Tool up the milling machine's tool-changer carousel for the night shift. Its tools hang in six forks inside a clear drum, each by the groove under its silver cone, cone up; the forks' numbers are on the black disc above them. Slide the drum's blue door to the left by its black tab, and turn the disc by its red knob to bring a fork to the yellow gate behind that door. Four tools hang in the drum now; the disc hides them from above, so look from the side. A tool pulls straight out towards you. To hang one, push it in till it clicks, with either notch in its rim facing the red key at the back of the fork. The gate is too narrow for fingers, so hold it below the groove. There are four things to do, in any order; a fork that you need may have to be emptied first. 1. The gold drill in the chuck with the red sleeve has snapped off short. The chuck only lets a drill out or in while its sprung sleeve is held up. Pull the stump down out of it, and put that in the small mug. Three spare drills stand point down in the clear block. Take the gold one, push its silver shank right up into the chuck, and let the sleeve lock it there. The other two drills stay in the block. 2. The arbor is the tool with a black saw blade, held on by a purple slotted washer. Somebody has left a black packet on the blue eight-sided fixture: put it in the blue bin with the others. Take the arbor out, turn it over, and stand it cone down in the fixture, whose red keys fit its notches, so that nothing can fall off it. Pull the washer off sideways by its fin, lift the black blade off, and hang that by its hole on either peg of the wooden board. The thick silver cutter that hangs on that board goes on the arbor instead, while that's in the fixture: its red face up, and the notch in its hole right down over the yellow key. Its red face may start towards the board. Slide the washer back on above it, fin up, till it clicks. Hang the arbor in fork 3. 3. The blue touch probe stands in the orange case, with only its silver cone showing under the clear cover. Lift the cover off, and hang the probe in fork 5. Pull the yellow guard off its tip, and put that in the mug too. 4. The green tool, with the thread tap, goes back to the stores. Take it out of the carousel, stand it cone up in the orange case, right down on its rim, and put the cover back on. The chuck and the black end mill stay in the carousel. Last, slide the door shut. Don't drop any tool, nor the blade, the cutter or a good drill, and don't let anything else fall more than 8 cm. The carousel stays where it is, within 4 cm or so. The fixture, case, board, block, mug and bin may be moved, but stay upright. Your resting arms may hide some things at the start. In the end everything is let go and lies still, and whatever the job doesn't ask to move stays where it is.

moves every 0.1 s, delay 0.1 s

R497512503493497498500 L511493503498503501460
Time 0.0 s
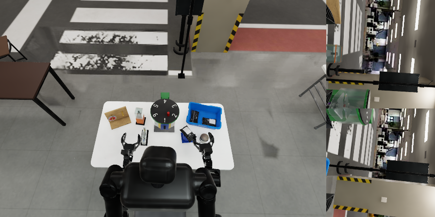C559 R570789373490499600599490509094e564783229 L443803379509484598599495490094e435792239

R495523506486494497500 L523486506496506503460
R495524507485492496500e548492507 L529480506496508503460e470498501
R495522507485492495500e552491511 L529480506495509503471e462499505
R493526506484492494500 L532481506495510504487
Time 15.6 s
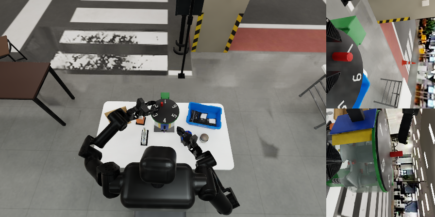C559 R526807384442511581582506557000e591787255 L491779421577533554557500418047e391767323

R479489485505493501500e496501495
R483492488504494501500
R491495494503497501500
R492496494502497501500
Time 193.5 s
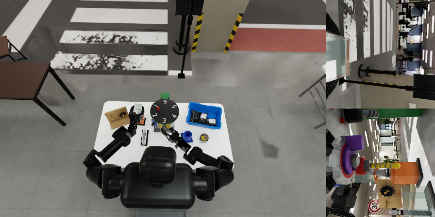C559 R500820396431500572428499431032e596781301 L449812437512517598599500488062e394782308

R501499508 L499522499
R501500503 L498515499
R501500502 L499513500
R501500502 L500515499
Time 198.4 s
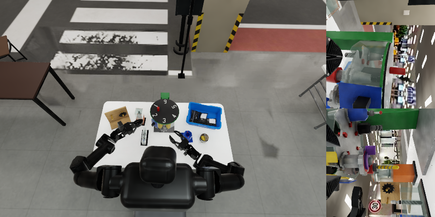C559 R517819380431499572428500431048e609773290 L461808402585506553553496415000e380772298

L511487490502518498500
L510487491502518498500
L505492497501510499500
L505494497501508499500
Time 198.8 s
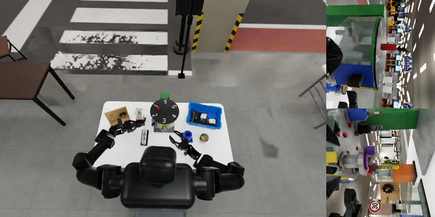C559 R517819380431499572428500431048e609773290 L465803398595503531531498405000e383773304

L507494492500512499500
L507492495501511499500
L503495499501506499500
L503497498500505499500
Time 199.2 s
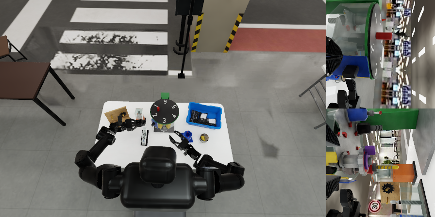C559 R517819380431499572428500431048e609773290 L468801396598501518518499402000e385774308

L504496496500506499500
L505495496500507499500
L504496496500507499500
L504495497501507499500
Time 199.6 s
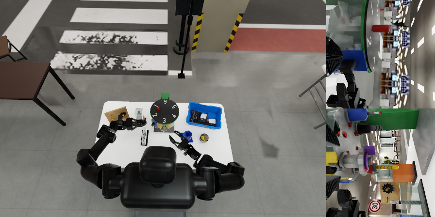C559 R517819380431499572428500431048e609773290 L469800394600500509509499400000e387774310

L503496498500505500500
L502498500
Le502503498
Le502504498
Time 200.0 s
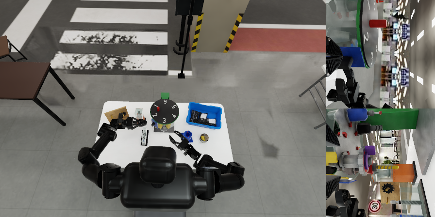C559 R517819380431499572428500431048e609773290 L470799393600501505505499400000e388774312

hold
hold
hold
hold
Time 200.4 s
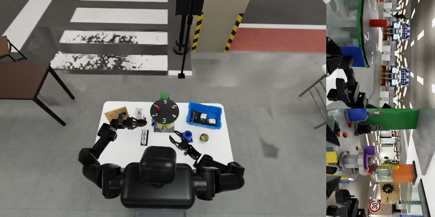C559 R517819380431499572428500431048e609773290 L470799393600500505505499400000e388775311

hold
hold
hold
hold
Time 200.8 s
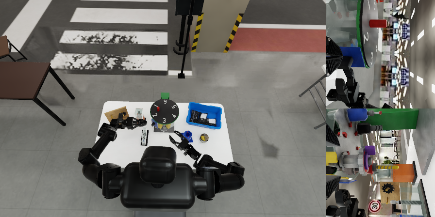C559 R517819380431499572428500431048e609773290 L470799393600500505505499400000e389775312

L510501500
L520501501
L525501500
L524500500
L522500492501492500500
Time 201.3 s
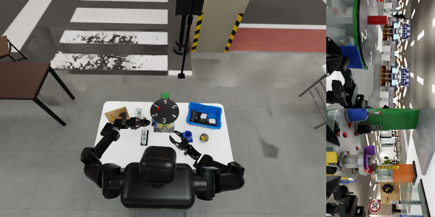C559 R517819380431499572428500431048e609773290 L478799394600500505505499400000e389776310

L521499484501484500500
L518502477499483500500
L519501478499484499500
L519501482500484499500
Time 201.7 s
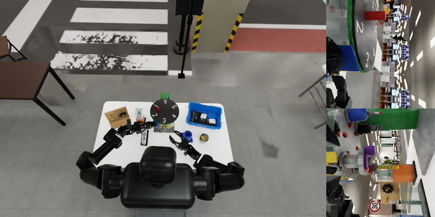C559 R517819380431499572428500431048e609773290 L486799390595500531531500405000e385777302

L520501483500484500500
L521501484499483500500
L522500486499483499500e505513480
L523500487499484499500e512518481
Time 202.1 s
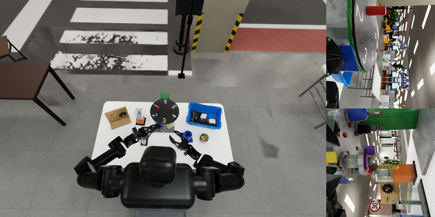C559 R517819380431499572428500431048e609773290 L494799386583500555555501417000e384779294

L523500490499483499500
L516499493500488499500
L512499493499494499500
L505501498
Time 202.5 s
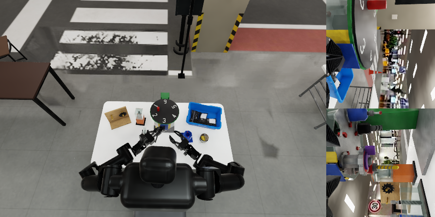C559 R517819380431499572428500431048e609773290 L500799384572500570570500428000e389784289

L503500498
L494500494
L485500490
L478501489500501500500
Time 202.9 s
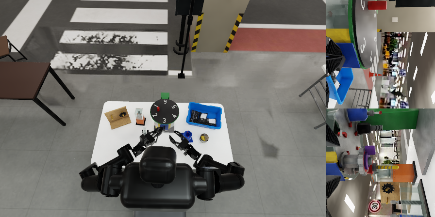C559 R517819380431499572428500431048e609773290 L497799381572500570570499428000e387783287

L479501490
L486501494
L490501493500501500540
L490500492500501500540
